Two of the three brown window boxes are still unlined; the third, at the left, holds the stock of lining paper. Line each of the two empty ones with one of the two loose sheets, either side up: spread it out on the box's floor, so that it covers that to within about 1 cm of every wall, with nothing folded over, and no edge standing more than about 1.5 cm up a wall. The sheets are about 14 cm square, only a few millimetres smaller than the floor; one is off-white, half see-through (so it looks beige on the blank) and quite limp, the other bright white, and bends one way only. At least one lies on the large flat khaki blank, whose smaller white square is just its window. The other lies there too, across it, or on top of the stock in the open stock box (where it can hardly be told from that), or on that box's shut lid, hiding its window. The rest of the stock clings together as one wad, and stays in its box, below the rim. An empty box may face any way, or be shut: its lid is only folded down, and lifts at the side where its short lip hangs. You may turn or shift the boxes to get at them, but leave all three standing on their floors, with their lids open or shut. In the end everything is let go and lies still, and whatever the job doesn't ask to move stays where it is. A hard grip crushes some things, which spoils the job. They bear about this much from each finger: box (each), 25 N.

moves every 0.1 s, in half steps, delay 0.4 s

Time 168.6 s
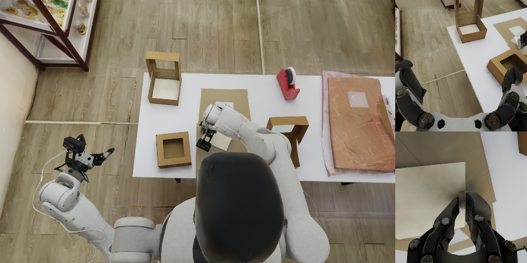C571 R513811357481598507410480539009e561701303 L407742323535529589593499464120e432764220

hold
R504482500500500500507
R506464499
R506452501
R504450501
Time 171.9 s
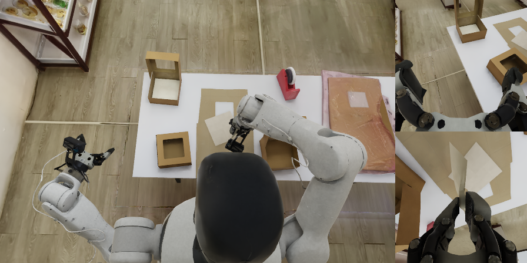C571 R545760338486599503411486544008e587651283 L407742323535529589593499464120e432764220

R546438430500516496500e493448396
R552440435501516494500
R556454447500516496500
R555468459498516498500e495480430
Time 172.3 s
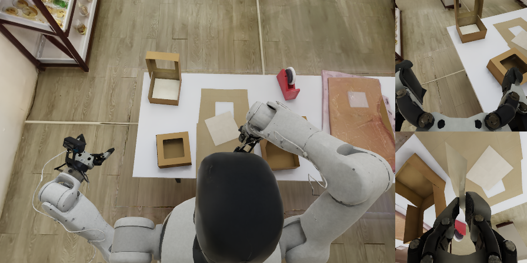C571 R553747323489599502417490555008e592640266 L407742323535529589593499464120e432764220

R564490480498516496500e482486456
R574504497499518494500
R570522510498516496500
R565530518498514496500
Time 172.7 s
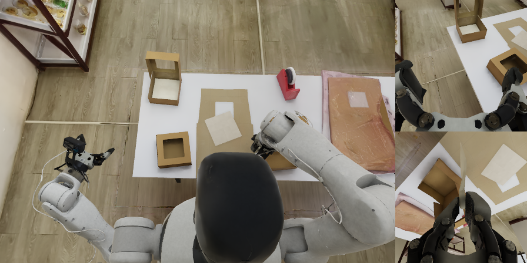C571 R562738312492600502423492563008e593634252 L407742323535529589593499464120e432764220

R555532519498512498500e482504530
R553532522498510498500e478504535
R561534523498512496500
R555534523498510496500
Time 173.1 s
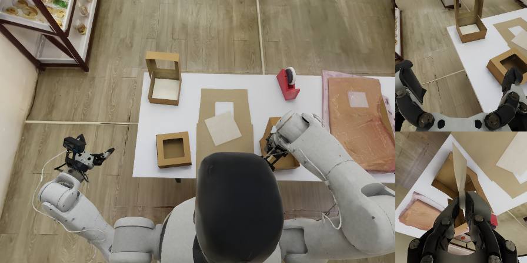C571 R575739312495600502430495571008e592633248 L407742323535529589593499464120e432764220

R536524514498506498500
R528520511498506500500
R530518512498506500500e489508526
R530518512498504498500e485506524
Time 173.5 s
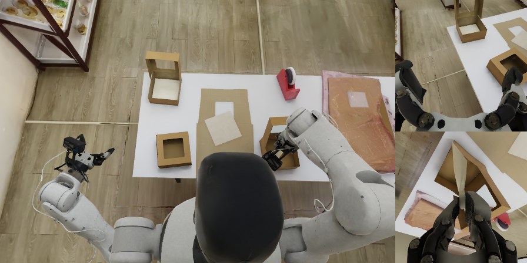C571 R586746317496600501436497576008e591635255 L407742323535529589593499464120e432764220

R527516509500504496500
R519514506
R515510506498504500500
R513508506
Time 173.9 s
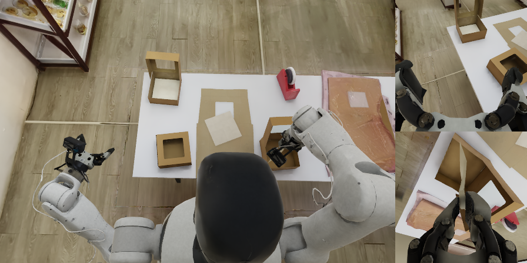C571 R592749320496600500439498579008e592636260 L407742323535529589593499464120e432764220

R515508504
R512508503500502498500
R513508504e491502511
R510508503
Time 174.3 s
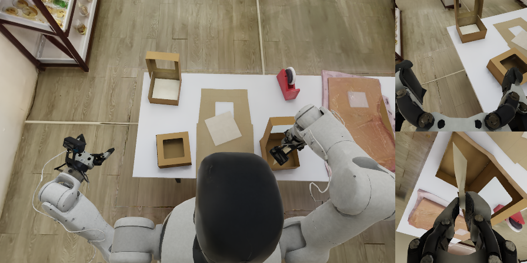C571 R595751321497600499440499580008e591638262 L407742323535529589593499464120e432764220

R508504501
R502502500
hold
hold
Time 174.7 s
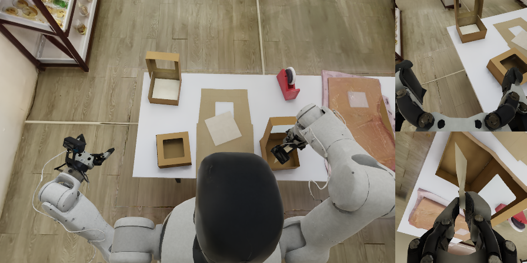C571 R597753322498600499441499581008e591638264 L407742323535529589593499464120e432764220

hold
hold
hold
hold
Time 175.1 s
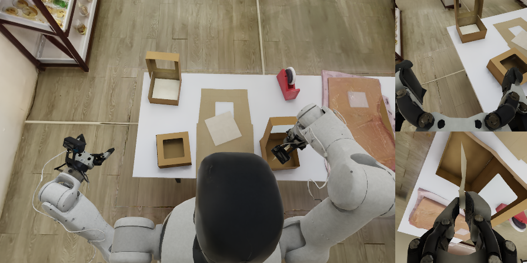C571 R598753322498600499441499581008e591638264 L407742323535529589593499464120e432764220

hold
hold
hold
hold
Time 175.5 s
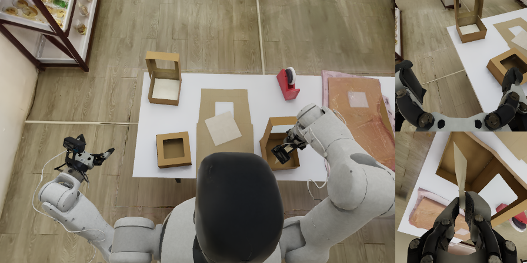C571 R598753322498600499441499581008e591638264 L407742323535529589593499464120e432764220

hold
hold
hold
hold
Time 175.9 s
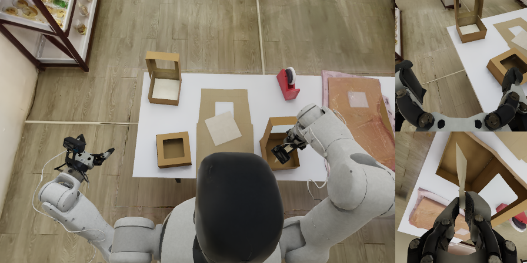C571 R598753322498600499441499581008e591638264 L407742323535529589593499464120e432764220

hold
hold
hold
hold
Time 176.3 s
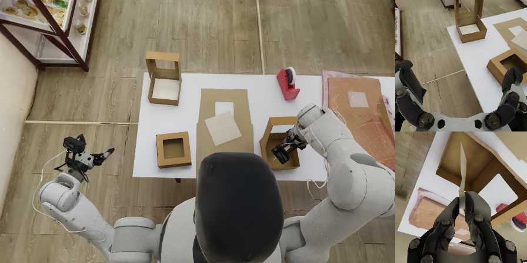C571 R598753322498600499441499581008e591638264 L407742323535529589593499464120e432764220

hold
hold
hold
hold
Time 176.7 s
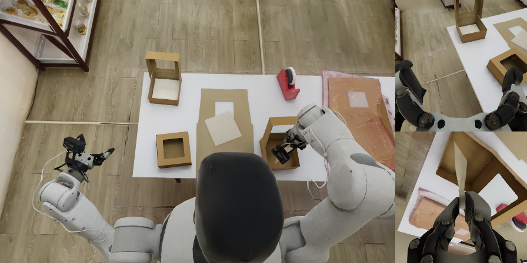C571 R598753322498600499441499581008e591638264 L407742323535529589593499464120e432764220

hold
hold
hold
hold
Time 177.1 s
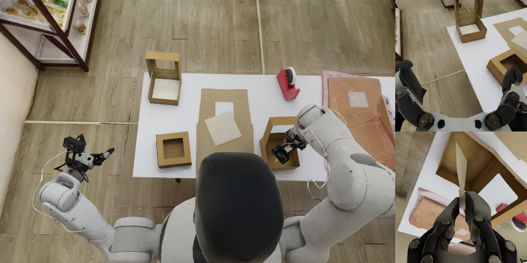C571 R598753322498600499441499581008e591638264 L407742323535529589593499464120e432764220

hold
hold
hold
hold
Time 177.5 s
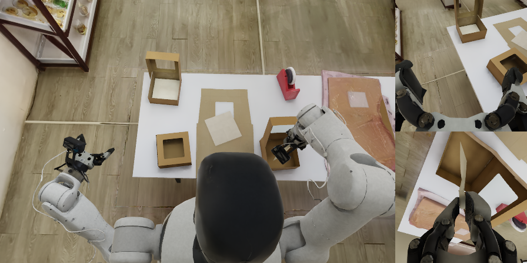C571 R598753322498600499441499581008e591638264 L407742323535529589593499464120e432764220

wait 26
R503530496498506498500
R505560491496510497500
R504556485494506499500
R503538477496516499500
R505530471498532500500
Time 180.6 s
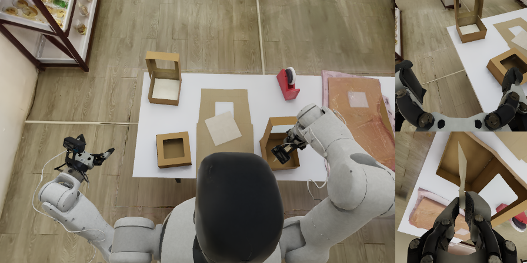C571 R598755323498600500443499582008e591639266 L407742323535529589593499464120e432764220

R506526463496538499500e504502503
R506524463496538499500
R502522464498538500500
R506522463498538500500
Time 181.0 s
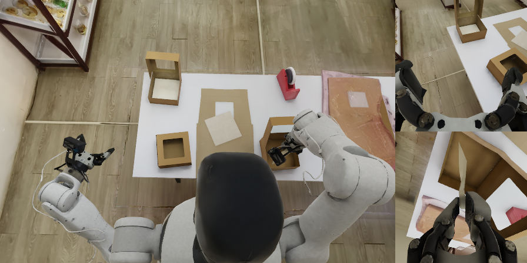C571 R598763320499600498452501588008e591642270 L407742323535529589593499464120e432764220

R507524471498530498500
R505526477500522498500
R503528488502510500500e511510511
R501528492e518512514
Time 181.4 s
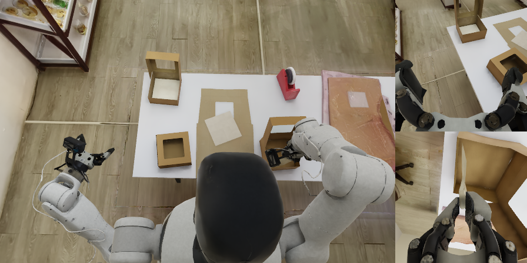C571 R599768313498600497479503598008e590642271 L407742323535529589593499464120e432764220

R496524513504500501500
R494520531506500501500
R494514551510500503500
R493510561512498503500
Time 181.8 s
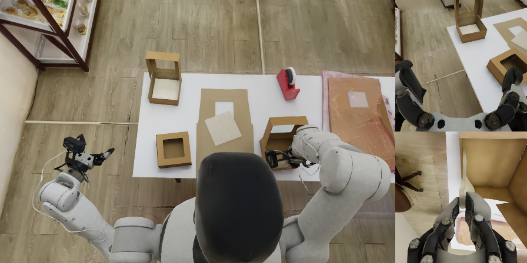C571 R600773309499600498492502600008e590643273 L407742323535529589593499464120e432764220

R492514565514500502500
R492520565516500502500e525524521
R494530563518500502500e529530525
R492536563521500504500
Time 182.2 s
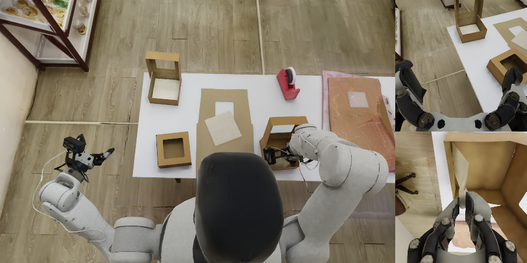C571 R599777316498600503492497600008e592646277 L407742323535529589593499464120e432764220

R492526537512500503500
R494534531514500502500
R493546545525500503500
R495538527514500502500
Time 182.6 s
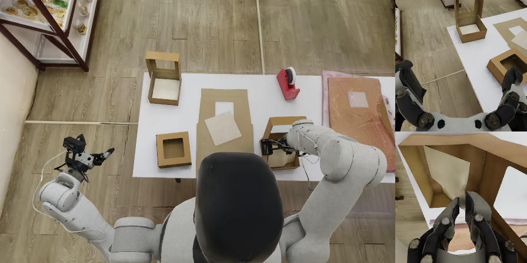C571 R598781330497599517492483598008e595651282 L407742323535529589593499464120e432764220

R497544512514500502500
R496552521524498501500e533548524
R496544500512500503500e528538517
R493540495506500503500
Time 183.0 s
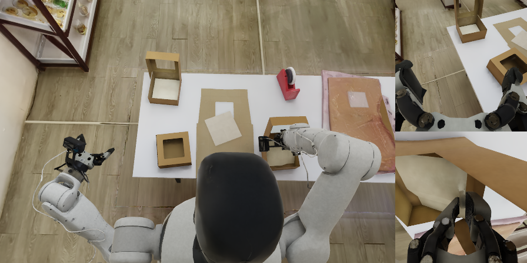C571 R597789338496595530492470595008e597658287 L407742323535529589593499464120e432764220

R497538504508500501500
R498540498504500501500
R498528502
R498522502502500502500
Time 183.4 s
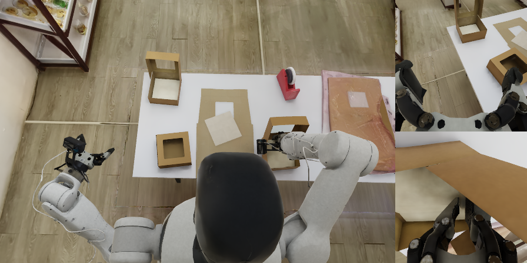C571 R597797341495591541492458591008e601665291 L407742323535529589593499464120e432764220

R499518504
R498518500
R497514504
R497514504502500500500
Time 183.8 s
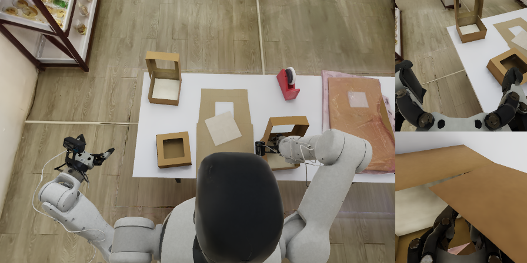C571 R597803342495589545493455589008e602670294 L407742323535529589593499464120e432764220

R499512504e512514503
R498510500e512512501
R498504500502500502514
hold
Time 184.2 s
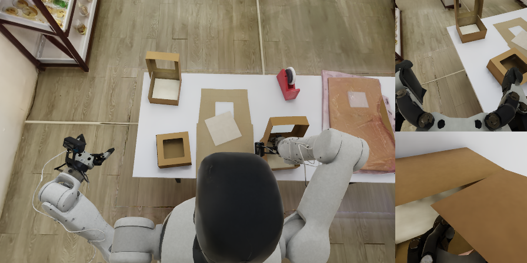C571 R597807342495589545493454589008e602673295 L407742323535529589593499464120e432764220

R500500498
R500500498500500500495
R500498498500500500494
hold
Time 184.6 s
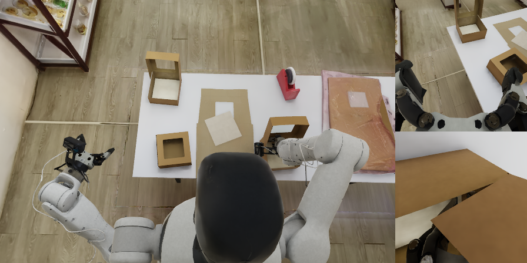C571 R597808342494588547493453588020e604675295 L407742323535529589593499464120e432764220

hold
hold
hold
R501474492498498500500 L513526490497506512494
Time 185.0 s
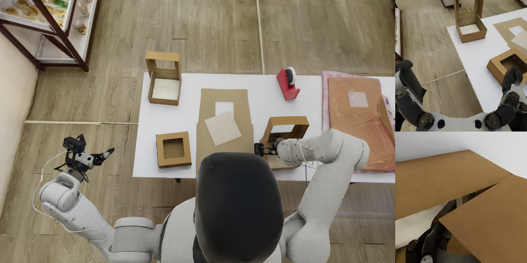C571 R597808342494588546493453588016e604675295 L407742323535529589593499464120e433764220

R502450482496498499500 L528552480497512527494
R501456488 L524542485496508519494
R500454484490500499500 L524538485496508517489
R503444471480500498500 L526544483497510523491e450438389
R504436479484500498500 L531558476491512523494e458438402
R513440478488500499504e511450454 L533558476491512521491
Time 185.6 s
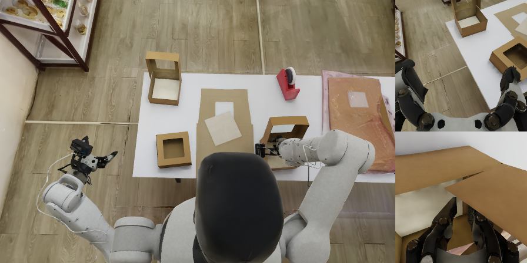C571 R597803340494589545492455589016e604669292 L409748321536534587591508460115e434763216

R524444469486500500500e518454449 L532554478493512525494
R527450473490500499500 L530546480495512521495e491466459
R535458474 L530542480496510519491e494470465
R546464464 L528546480495510521494
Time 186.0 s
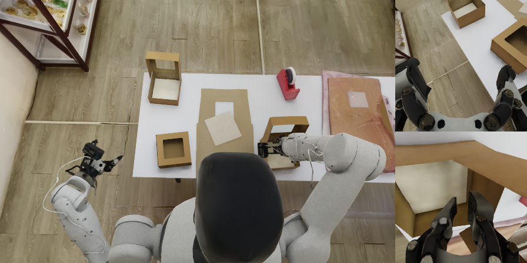C571 R598792334495594533491466594017e603659286 L414756319535540585587521454104e428755201

R553468459 L530548480495510521494
R554468461 L530544482496510521490e501478474
R554468461 L532544482496512521494e488464467
R554466461e527480442 L532548480495512521494
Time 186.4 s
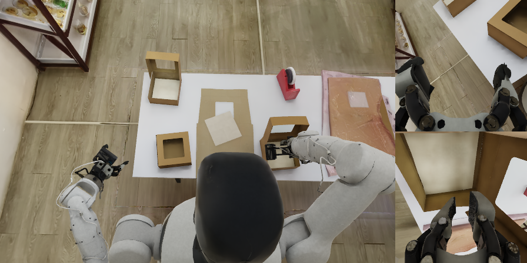C571 R604783327495596528490472596019e606652277 L418765315533549581578533448095e427749193

R534480478e523490461 L521528487497506510500
R532480480 L521526487501506510494e475458477
R542474469 L520536485502508520492e464444472
R556468461 L533552474499512522493
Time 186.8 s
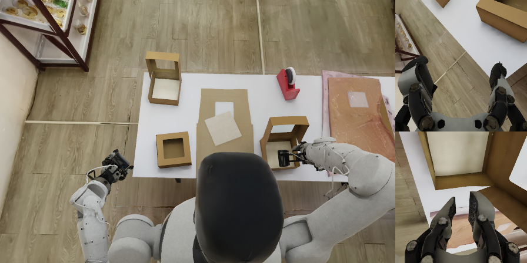C571 R615777319496596527490472596019e609647268 L423775312530556577568544442086e427745189

R534480478 L524530483499508510500
R534480478 L525526487501508508492e485474492
R544474466e509490457 L525532489506510517494e485472490
R558468461e510490448 L534544482506512519495
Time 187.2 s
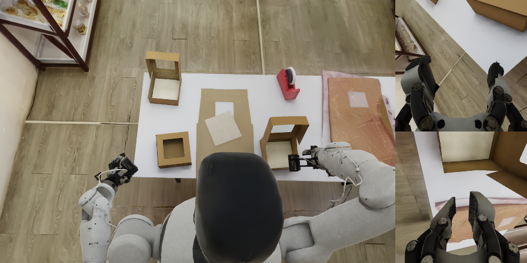C571 R623772313495596527490472596019e612644259 L427781309526559577559553439078e424738185

R534478480 L525526487503506510500
R534478480 L529518490505506507500
R544474468 L536514496512508515500
R560468462 L552518494512510515500
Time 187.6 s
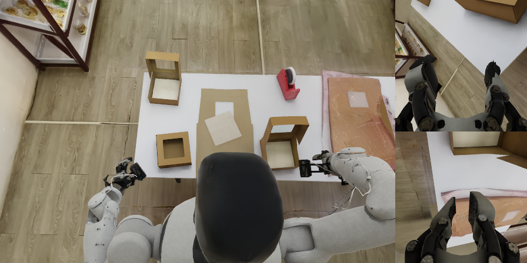C571 R631768307495596527490473596019e612642252 L431787307524559577549562438070e422734182

R538478479 L534510494505506507500
R514490496 L544506499509508509500
L561504503518512518500
L556504499513510510500
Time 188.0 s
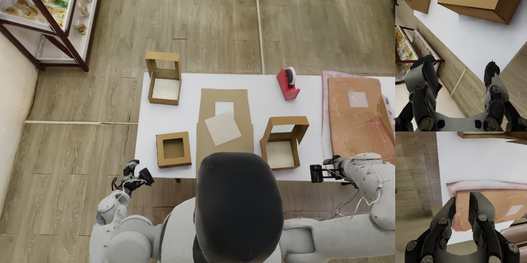C571 R639763301495596527490473596019e613640247 L437791306522556580539570440069e423732181

L553502502511508511495
L553502504514510516495
L557502501513510510500
L531502502509506505500
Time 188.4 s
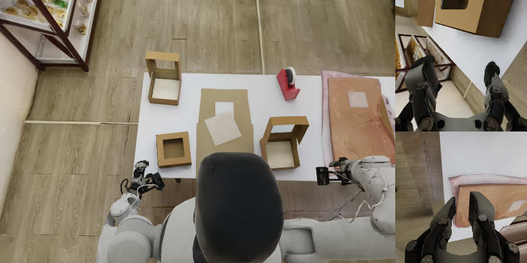C571 R642761299495596527491472596019e612640244 L446793306522551583527579445069e424733181

L524504501507504505500
L525504503507504507500
L526504501505504505500
L520502502505504505500
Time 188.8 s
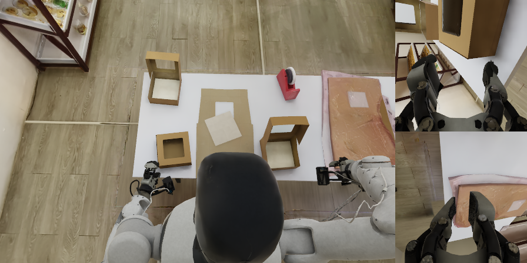C571 R642761299496596528491472596019e612640244 L456793306523545586517586451065e424734181

L516502502504502503500
L514502500504502503500
L514502500504502503500e489502509
L514502500504502503500e485502510
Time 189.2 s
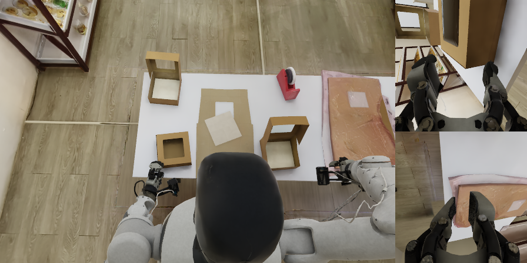C571 R642761299495596528491472596019e612640244 L460793307523542588511588454065e425736182

L514502500502504504500
L510502501
L504502501
hold
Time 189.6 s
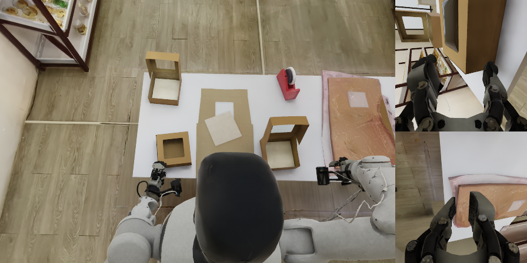C571 R642761299495596528491472596019e612640244 L463794307523540589508590457065e424736183

hold
hold
L500506502
L500510504
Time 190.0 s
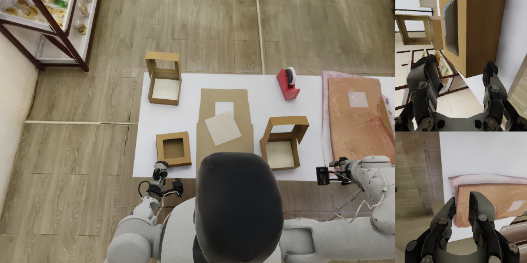C571 R642761299495596528491472596019e612640244 L464794307524540589506591458065e423737184

L500512504
L500512504
L500510504502500500500e486504514
L501510506e482504516
L501512506
L500508504
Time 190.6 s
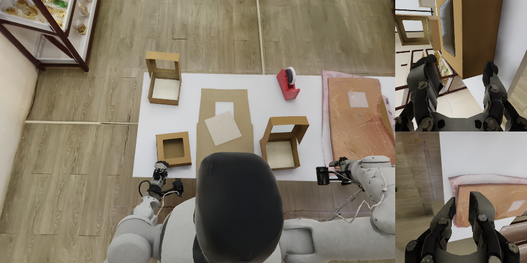C571 R642761299495596528491472596019e612640244 L464796307524540589506590458065e423738185

L500506504
L500508504
L501510506
L501512506e488504514
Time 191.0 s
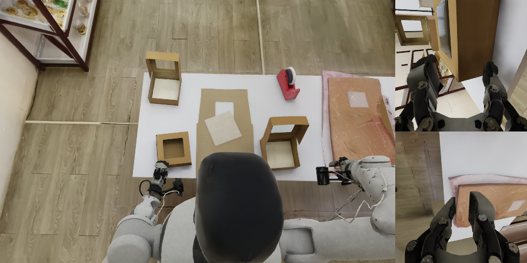C571 R642761299495596528491472596019e612640244 L464798308524539589506591458065e421739187

L501510506502502500500e486504516
L500510504
L500508504
L501506506
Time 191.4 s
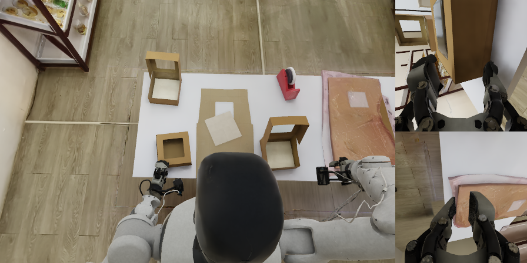C571 R642761299495596528491472596019e612640244 L464800309524539589506591458065e421740188

L501504510
L499504512
L499504508
L499504508
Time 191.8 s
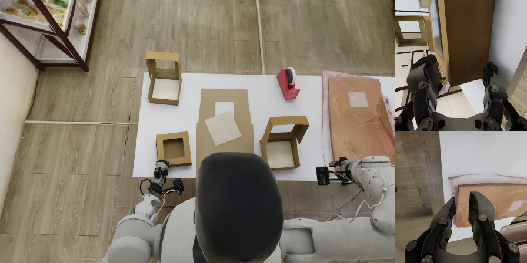C571 R642761299495596528491472596019e612640244 L464802310524539589505591459065e420741190

L501504510e492504513
L501502510e490504513
L501502508
L499506506
